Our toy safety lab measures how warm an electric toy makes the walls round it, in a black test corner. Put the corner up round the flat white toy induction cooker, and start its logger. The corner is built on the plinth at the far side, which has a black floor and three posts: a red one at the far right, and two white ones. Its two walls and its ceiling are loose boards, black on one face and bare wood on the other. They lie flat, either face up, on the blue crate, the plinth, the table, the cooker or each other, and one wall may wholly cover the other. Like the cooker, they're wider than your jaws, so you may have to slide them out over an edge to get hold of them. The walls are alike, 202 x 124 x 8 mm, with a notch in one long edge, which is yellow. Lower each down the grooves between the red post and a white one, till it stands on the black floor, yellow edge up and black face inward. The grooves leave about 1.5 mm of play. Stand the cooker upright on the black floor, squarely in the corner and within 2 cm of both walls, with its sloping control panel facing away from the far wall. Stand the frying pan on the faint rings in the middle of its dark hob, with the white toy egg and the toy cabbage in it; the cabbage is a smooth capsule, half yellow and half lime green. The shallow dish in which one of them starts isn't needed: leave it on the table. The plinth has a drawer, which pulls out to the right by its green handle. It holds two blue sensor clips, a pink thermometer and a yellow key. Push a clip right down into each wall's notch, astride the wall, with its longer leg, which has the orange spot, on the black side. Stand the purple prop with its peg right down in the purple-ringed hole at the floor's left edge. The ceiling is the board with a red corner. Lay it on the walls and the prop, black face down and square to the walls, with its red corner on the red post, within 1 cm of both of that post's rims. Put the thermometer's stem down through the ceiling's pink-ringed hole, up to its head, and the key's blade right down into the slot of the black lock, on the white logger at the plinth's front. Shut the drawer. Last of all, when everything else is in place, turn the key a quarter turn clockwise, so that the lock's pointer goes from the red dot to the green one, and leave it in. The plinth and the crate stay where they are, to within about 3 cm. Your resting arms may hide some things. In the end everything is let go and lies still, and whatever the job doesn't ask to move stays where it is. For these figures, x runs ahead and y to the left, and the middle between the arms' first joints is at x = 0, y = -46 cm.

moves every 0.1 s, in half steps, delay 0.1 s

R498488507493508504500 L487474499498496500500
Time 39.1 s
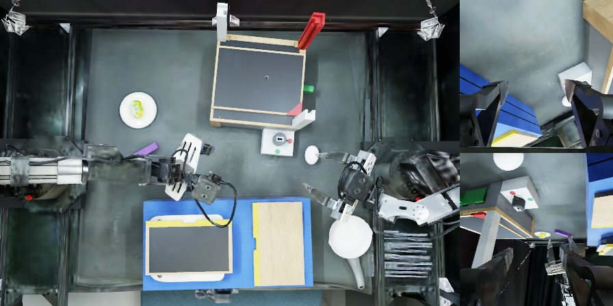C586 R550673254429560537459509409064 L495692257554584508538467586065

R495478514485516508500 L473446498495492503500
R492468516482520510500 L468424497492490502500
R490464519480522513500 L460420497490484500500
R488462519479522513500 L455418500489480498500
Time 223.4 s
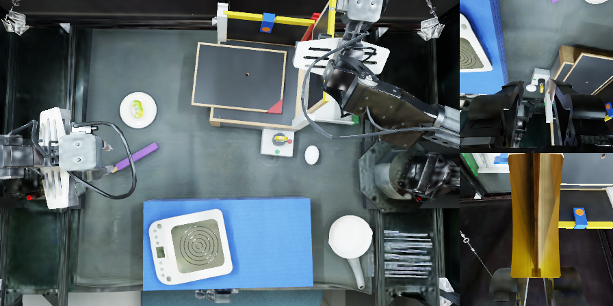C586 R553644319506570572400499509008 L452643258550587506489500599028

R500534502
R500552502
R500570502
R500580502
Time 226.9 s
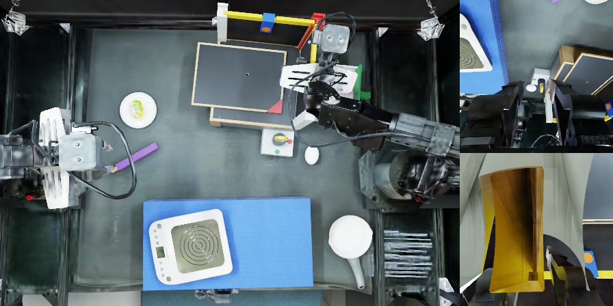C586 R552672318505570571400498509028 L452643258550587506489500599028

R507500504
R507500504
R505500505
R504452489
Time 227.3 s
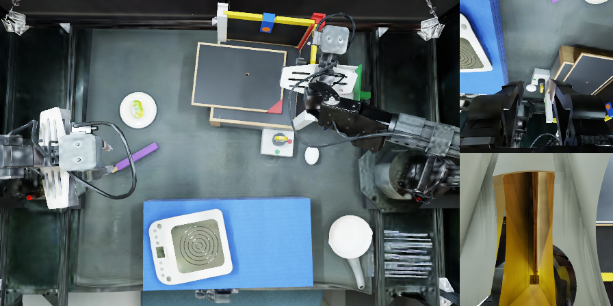C586 R552673318506570571400499509030 L452643258550587506489500599028

R500406473
R507376476498508507500
R514370480493512512500
R528416487488524517500
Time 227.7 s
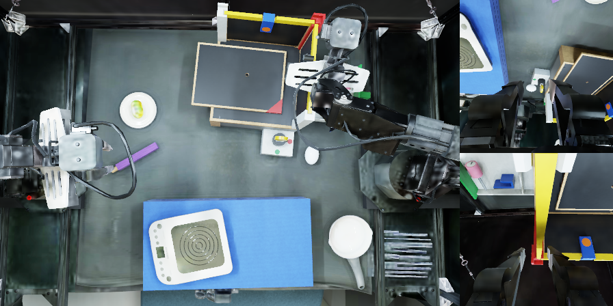C586 R554660315508571570401500511030 L452643258550587506489500599028

R537462491484532520500
R538502495482538521500
R536518497483538523500
R532528496485540522500
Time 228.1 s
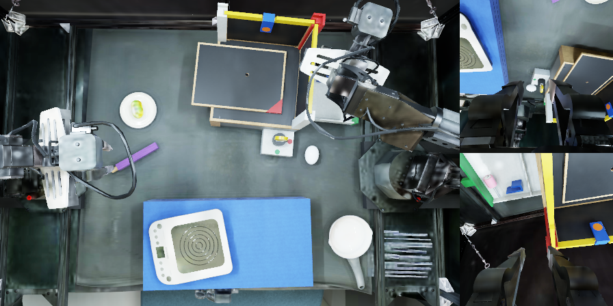C586 R560655313513578561405493529030 L452643258550587506489500599028

R530536495484540520500
R528542495483540516500
R528546495485540516500
R524548496485540514500
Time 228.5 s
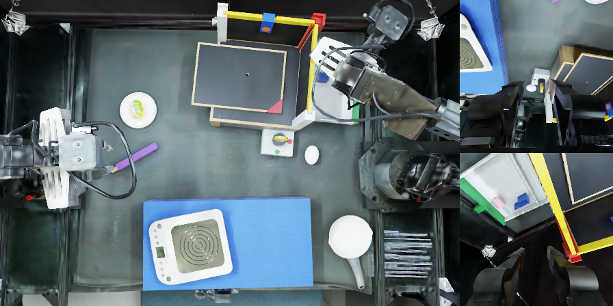C586 R565661312517585550416486552030 L452643258550587506489500599028

R522548497485540514500
R520546497485540514500
R520546497487542513500
R518544498486542511500
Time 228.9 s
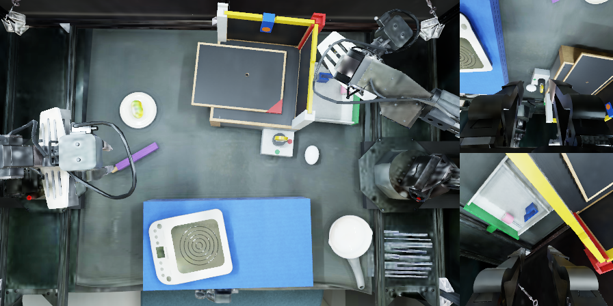C586 R569669311521590538433485573030 L452643258550587506489500599028

R516542498486542511500
R512540499486542511500
R511540502488542511500
R509540504488542511500
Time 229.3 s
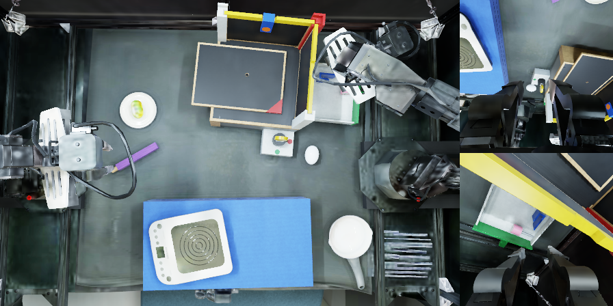C586 R571676311523594526455486588030 L452643258550587506489500599028

R507538504488542511500
R504538507486544511500
R500538510486544511500
R495538515488544511500
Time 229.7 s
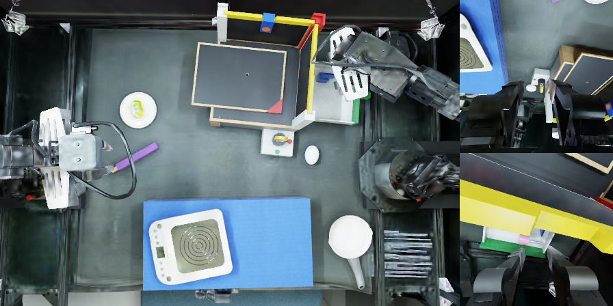C586 R573683311523596513480491598030 L452643258550587506489500599028

R489538521491544513500
R486538520492532510500
R488534517494522510500
R489528513498514507500
